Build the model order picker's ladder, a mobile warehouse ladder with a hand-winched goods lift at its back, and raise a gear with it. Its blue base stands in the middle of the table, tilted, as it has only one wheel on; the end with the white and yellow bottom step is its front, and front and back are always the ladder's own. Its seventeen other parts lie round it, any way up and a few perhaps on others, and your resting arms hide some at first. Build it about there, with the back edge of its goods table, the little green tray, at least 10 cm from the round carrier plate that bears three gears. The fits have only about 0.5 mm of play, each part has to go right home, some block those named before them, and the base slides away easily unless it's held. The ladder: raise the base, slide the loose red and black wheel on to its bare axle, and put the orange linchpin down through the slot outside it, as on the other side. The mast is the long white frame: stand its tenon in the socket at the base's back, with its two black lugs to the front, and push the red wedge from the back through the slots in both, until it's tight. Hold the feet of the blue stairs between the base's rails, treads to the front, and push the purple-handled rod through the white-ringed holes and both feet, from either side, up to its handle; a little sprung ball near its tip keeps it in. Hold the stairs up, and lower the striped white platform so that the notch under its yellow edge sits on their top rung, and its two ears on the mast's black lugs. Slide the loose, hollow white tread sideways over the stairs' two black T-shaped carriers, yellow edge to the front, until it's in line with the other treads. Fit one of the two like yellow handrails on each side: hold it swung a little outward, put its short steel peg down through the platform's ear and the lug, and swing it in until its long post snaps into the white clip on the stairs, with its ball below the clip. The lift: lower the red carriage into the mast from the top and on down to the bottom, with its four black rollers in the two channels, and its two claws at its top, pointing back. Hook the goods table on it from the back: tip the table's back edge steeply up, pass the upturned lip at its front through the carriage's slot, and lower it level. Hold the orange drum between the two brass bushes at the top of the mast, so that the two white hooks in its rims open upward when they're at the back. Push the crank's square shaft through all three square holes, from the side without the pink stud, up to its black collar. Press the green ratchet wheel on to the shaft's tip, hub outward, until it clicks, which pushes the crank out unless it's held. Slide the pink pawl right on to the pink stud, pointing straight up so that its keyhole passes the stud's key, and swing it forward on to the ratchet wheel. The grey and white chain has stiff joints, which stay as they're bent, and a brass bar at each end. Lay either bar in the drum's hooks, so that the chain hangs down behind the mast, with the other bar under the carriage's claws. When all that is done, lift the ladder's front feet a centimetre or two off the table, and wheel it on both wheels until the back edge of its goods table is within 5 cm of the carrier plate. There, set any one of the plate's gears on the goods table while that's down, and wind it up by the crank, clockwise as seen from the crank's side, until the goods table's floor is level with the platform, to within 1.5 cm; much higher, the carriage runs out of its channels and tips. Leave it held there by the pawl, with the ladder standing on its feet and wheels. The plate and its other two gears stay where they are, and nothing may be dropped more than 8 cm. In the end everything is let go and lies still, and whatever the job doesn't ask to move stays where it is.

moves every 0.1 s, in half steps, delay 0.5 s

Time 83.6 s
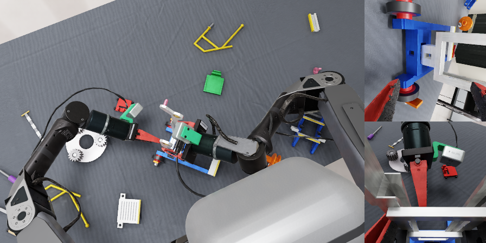C576 R489688290419549531536501593072 L476710289584550481548414484069

R503504503
hold
hold
R501506503
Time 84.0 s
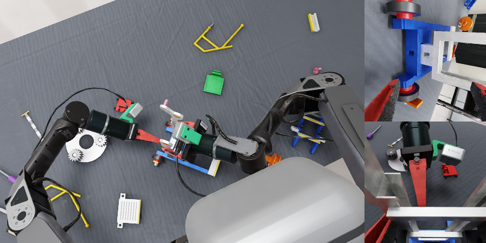C576 R489689290419549531536501593072 L476710289584550481548414484069

R500510500
R500512500
R502510501
R502508501
R502508501
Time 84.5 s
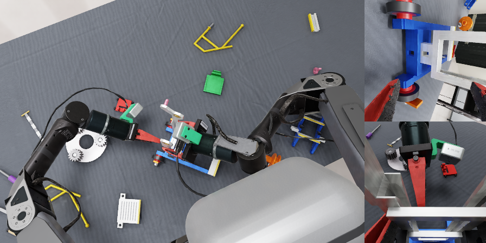C576 R489689290419550531536501593072 L476710289584550481548414484069

R500506500
R500506500
R502508501
R502508501
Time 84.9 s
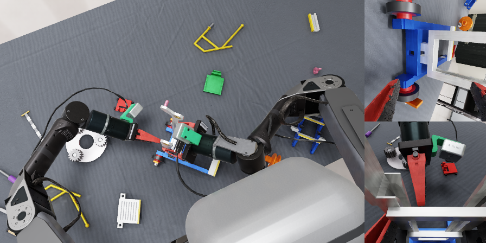C576 R489691290419550531536501593072 L476710289584550481548414484069

R500508500
R500508500
R500508500
R502506501
